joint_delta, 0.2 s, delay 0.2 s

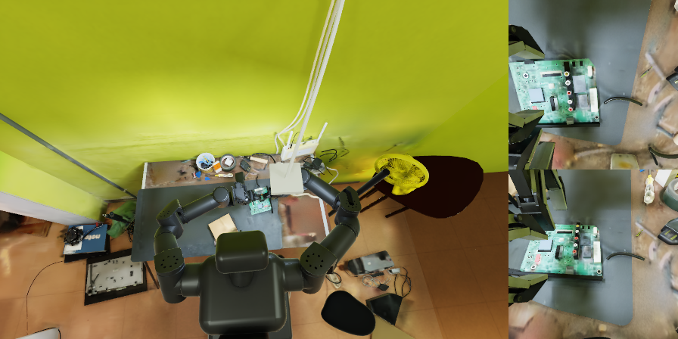R joints -67 -48 86 -85 -135 55 -32, 394 -140 78, -6 42 -91, 14 -90 -42, 49. L joints -50 25 -76 -92 138 17 65, 384 -51 63, 6 -34 -94, 14 -93 34, 70. Camera 13 -34 1352, 40 -2 -92, -5 -100 1

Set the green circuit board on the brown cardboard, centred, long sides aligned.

R512514504525526495526501 L504493487528486512471499
